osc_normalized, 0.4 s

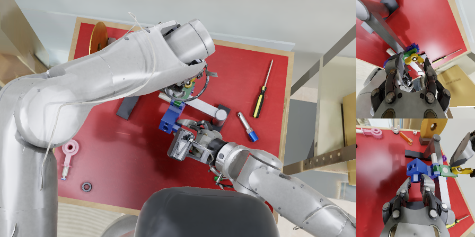R 348 45 99, 40 77 -49, 91 -31 26, 25. L 460 42 147, 0 -4 -100, 66 -75 3, 47. Camera 179 26 1255, 16 2 -99, 13 -99 0

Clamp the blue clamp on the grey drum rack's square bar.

[0.004, -0.002, 0.000, 0.003, -0.002, -0.002, 1.00, -0.007, -0.001, -0.015, 0.026, 0.024, 0.587, 1.00]
